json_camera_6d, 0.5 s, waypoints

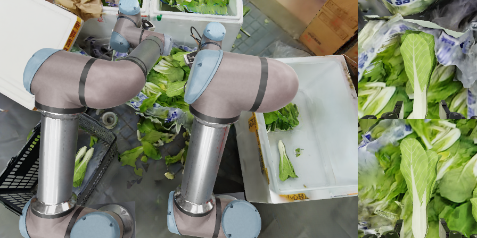R 83 -209 1184, -15 34 93, -34 -90 28, 50. L -196 -318 1204, -5 31 95, -16 -94 29, 51. Camera 1272, 5 -31 -95
{"right": {"position": [0.083, -0.209, 1.184], "rotation": [-0.929, 0.275, -0.249, -0.340, -0.899, 0.275], "gripper": 0.050}, "left": {"position": [-0.196, -0.318, 1.204], "rotation": [-0.985, 0.143, -0.093, -0.164, -0.941, 0.294], "gripper": 0.051}}

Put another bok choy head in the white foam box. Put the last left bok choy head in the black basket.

{"right": {"position": [0.060, -0.184, 1.233], "rotation": [-0.926, 0.283, -0.252, -0.348, -0.896, 0.274], "gripper": 0.050}, "left": {"position": [-0.215, -0.296, 1.256], "rotation": [-0.987, 0.135, -0.091, -0.156, -0.943, 0.295], "gripper": 0.050}}
